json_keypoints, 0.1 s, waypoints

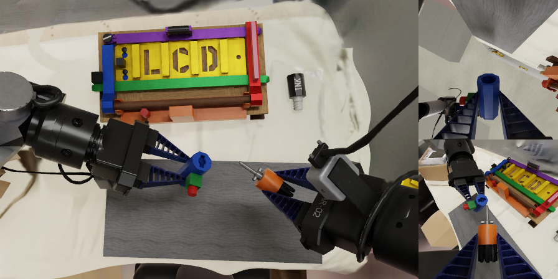R 292 -104 219, 27 70 -66, 80 -54 -25, 30. L 311 22 131, -29 -91 -31, 87 -12 -47, 32. Camera 304 1 749, 10 -3 -100, 0 -100 3
{"right": {"points": [259.6, -187.7, 298.3, 272.0, -90.3, 224.9, 311.8, -117.4, 212.6]}, "left": {"points": [346.2, 131.1, 168.2, 334.0, 19.4, 118.8, 288.5, 25.6, 143.5]}}

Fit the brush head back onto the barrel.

{"right": {"points": [314.7, -174.2, 292.7, 318.9, -68.5, 235.1, 334.4, -76.4, 225.3]}, "left": {"points": [346.6, 130.2, 168.3, 319.8, 20.3, 126.8, 302.4, 22.8, 136.3]}}
